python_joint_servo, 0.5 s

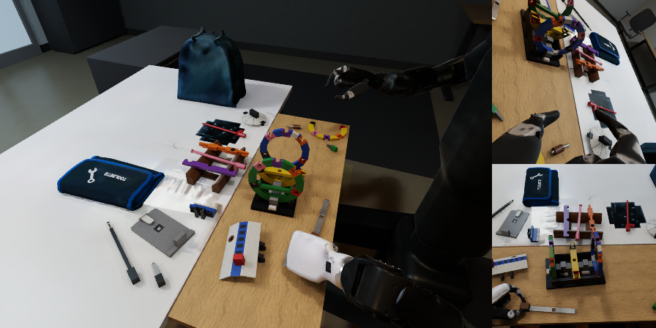R joints 5 -62 20 -32 -1 5 -29, 361 -260 180, 58 67 -45, 71 -16 68, 39, tips 9 88 177, 9 146 190, -6 89 119, -24 94 123, -44 99 121. L joints 3 23 6 -28 30 14 -53, 315 178 16, -5 -71 -70, 100 -7 0, 17, tips -13 104 175, -12 146 178, 3 103 116, 23 104 115, 41 111 118. Camera 312 608 570, 28 -72 -63, -93 -36 0
right.servo_j([0.083, -1.078, 0.351, -0.555, -0.009, 0.096, -0.502])
right.gripper.move(0.039)
right.move_thumb(0.009, 0.088, 0.177)
right.move_index(0.009, 0.146, 0.190)
right.move_middle(-0.006, 0.089, 0.119)
right.move_ring(-0.024, 0.094, 0.123)
right.move_little(-0.044, 0.099, 0.121)
left.servo_j([0.048, 0.394, 0.107, -0.494, 0.516, 0.241, -0.917])
left.gripper.move(0.017)
left.move_thumb(-0.013, 0.104, 0.175)
left.move_index(-0.012, 0.146, 0.178)
left.move_middle(0.003, 0.103, 0.116)
left.move_ring(0.023, 0.104, 0.115)
left.move_little(0.041, 0.111, 0.118)

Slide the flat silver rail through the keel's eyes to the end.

right.gripper.move(0.044)
left.servo_j([-0.040, 0.470, 0.154, -0.585, 0.427, 0.327, -1.023])
left.gripper.move(0.000)
